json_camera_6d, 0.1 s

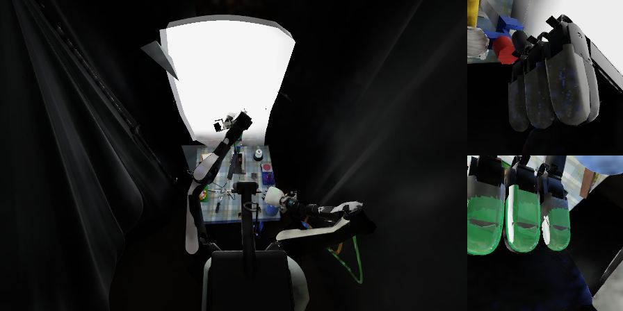R 224 267 1203, -16 69 71, 79 52 -33, 80, tips 45 131 71, 57 28 86, 27 85 -5, 45 78 -12, 57 80 -32. L -7 -96 1165, 18 74 65, -11 -65 76, 89, tips 30 -132 75, 37 -17 85, 18 -76 6, 34 -76 -8, 49 -75 -21. Camera 1256, 0 -55 -84
{"right": {"position": [0.224, 0.267, 1.203], "rotation": [0.596, -0.506, 0.623, 0.787, 0.521, -0.330], "gripper": 0.080, "thumb": [0.045, 0.131, 0.071], "index": [0.057, 0.028, 0.086], "middle": [0.027, 0.085, -0.005], "ring": [0.045, 0.078, -0.012], "little": [0.057, 0.080, -0.032]}, "left": {"position": [-0.007, -0.096, 1.165], "rotation": [-0.978, 0.204, 0.037, -0.106, -0.646, 0.756], "gripper": 0.089, "thumb": [0.030, -0.132, 0.075], "index": [0.037, -0.017, 0.085], "middle": [0.018, -0.076, 0.006], "ring": [0.034, -0.076, -0.008], "little": [0.049, -0.075, -0.021]}}

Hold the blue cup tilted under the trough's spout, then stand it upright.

{"right": {"position": [0.223, 0.274, 1.211], "rotation": [0.598, -0.499, 0.628, 0.785, 0.522, -0.333], "gripper": 0.086, "thumb": [0.045, 0.131, 0.071], "index": [0.057, 0.029, 0.086], "middle": [0.027, 0.085, -0.005], "ring": [0.045, 0.078, -0.012], "little": [0.057, 0.080, -0.032]}, "left": {"position": [-0.007, -0.096, 1.165], "rotation": [-0.978, 0.204, 0.037, -0.106, -0.645, 0.757], "gripper": 0.095, "thumb": [0.031, -0.132, 0.075], "index": [0.037, -0.018, 0.085], "middle": [0.018, -0.076, 0.006], "ring": [0.034, -0.076, -0.008], "little": [0.048, -0.075, -0.021]}}
